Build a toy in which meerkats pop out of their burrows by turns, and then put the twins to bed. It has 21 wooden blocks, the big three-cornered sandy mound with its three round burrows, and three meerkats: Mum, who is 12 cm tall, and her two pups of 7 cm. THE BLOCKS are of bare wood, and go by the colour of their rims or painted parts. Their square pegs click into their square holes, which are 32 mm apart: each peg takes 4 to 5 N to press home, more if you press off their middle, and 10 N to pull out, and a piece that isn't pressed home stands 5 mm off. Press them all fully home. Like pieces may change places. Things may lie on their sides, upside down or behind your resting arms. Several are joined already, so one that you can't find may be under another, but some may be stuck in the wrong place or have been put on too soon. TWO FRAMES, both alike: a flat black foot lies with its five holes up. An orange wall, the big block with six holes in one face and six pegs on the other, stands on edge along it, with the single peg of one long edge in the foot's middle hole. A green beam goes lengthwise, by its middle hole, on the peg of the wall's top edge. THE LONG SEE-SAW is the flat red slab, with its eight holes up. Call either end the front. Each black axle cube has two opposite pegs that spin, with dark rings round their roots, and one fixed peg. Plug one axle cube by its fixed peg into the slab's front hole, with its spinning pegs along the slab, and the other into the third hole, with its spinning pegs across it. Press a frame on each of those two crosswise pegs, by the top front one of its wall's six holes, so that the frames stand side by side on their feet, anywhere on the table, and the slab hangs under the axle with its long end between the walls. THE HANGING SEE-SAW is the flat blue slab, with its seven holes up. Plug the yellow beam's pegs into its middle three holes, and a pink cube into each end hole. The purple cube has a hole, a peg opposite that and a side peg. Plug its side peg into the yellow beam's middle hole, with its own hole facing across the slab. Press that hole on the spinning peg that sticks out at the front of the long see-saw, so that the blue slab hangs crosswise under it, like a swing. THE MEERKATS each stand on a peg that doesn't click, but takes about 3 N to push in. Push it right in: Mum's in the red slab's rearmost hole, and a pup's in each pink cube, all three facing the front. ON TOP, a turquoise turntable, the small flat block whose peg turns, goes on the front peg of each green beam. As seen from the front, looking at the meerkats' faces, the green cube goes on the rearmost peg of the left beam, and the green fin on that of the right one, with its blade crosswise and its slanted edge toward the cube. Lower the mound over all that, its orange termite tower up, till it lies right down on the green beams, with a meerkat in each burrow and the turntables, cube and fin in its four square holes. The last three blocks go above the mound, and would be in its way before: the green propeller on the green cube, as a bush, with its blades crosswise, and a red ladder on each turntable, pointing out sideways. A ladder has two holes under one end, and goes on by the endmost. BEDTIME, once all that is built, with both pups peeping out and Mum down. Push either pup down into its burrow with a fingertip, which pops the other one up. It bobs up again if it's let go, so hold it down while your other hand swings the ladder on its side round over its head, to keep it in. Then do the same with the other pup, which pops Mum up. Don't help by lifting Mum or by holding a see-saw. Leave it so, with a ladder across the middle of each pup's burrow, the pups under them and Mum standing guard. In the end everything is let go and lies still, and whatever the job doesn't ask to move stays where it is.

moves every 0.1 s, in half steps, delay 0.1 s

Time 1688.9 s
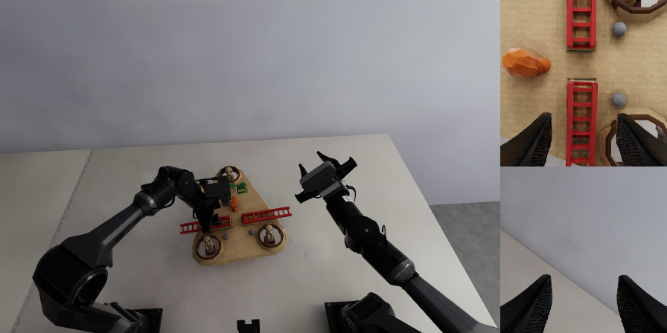C553 R539637359471515594580450533050 L475676341531595508516503401050

R497492498
R497492498 L503510502
R497492498 L506518505
R497492498 L511528505501502498500
R497492498 L514534508
R497492498 L511524505
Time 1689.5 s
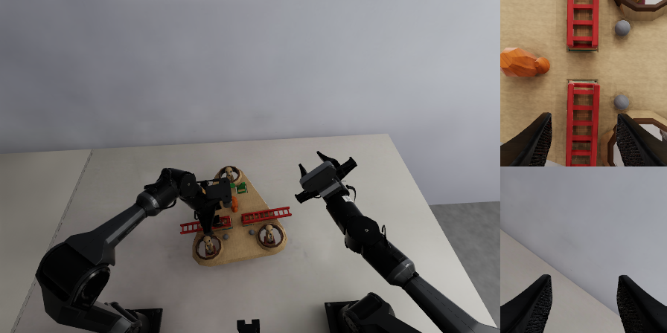C553 R539637359470515594580450533050 L475680342531595508517502401050

R498494499 L512524504
R498496499 L513522502
L513522502
L510516503
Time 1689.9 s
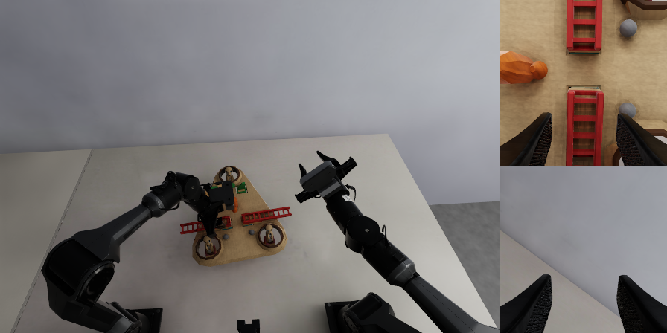C553 R539636359470515594580450533050 L476684342531595508517502401050

L509514501
L509514501
L509514501
L509514501
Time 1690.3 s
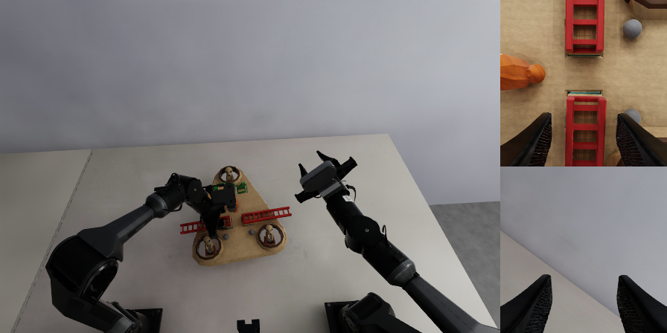C553 R539636359470515594580450533050 L477687343532595508517502401050

L509514501
L507508500
L507504500
L506500499
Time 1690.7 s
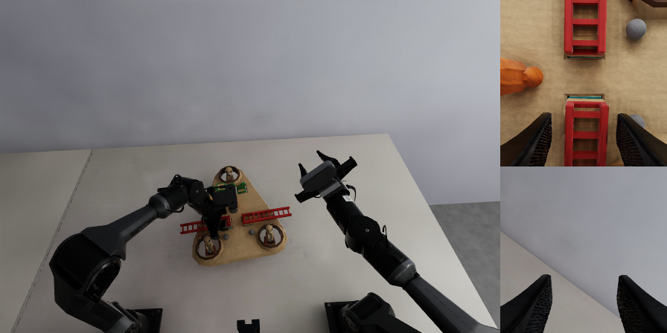C553 R539636359470514594580450533050 L478689343532595508517502401050

L504500501
hold
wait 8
L500498500500500500460
L500498500500500500460
